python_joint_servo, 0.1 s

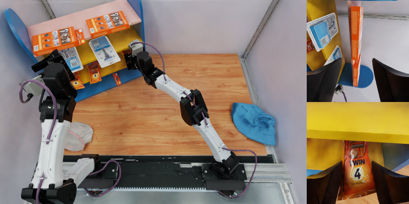R joints 40 149 135 7 8 1, 573 154 192, 84 53 -14, 53 -85 -1, 65. L joints 0 56 72 -25 -37 -95, 323 380 443, 78 61 -13, 12 6 99, 69. Camera -159 2 961, 50 3 -86, 1 -100 -3
right.servo_j([0.699, 2.606, 2.352, 0.119, 0.147, 0.020])
right.gripper.move(0.065)
left.servo_j([0.000, 0.977, 1.260, -0.442, -0.654, -1.662])
left.gripper.move(0.069)

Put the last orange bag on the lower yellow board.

right.servo_j([0.690, 2.649, 2.356, 0.114, 0.127, 0.015])
right.gripper.move(0.024)
left.gripper.move(0.070)
